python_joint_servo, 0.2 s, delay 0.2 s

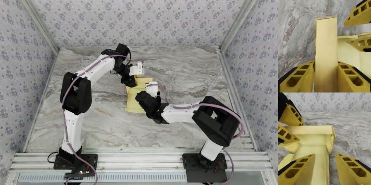R joints 52 100 46 13 43 32, 340 -55 82, 87 1 -49, 0 -100 -1, 42. L joints -26 128 108 -55 31 63, 406 20 92, -2 -56 -83, -100 4 0, 36. Camera -112 -3 855, 50 1 -86, 0 -100 -1
right.servo_j([0.907, 1.751, 0.798, 0.232, 0.748, 0.562])
right.gripper.move(0.042)
left.servo_j([-0.460, 2.226, 1.882, -0.967, 0.548, 1.103])
left.gripper.move(0.036)

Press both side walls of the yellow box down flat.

right.servo_j([0.894, 1.786, 0.773, 0.298, 0.783, 0.530])
right.gripper.move(0.043)
left.gripper.move(0.032)
